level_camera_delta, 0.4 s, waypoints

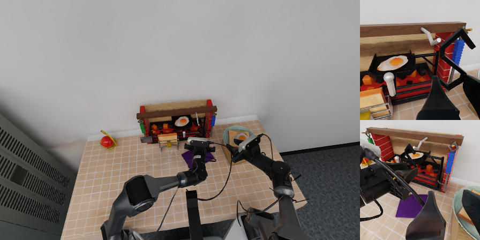R 218 674 425, -54 33 77, 82 1 57, 42. L 81 721 500, 15 16 97, 99 0 -16, 36. Camera 939, -2 76 65, 100 3 0

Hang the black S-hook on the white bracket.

R500500500500500500499 L495499519503495502494
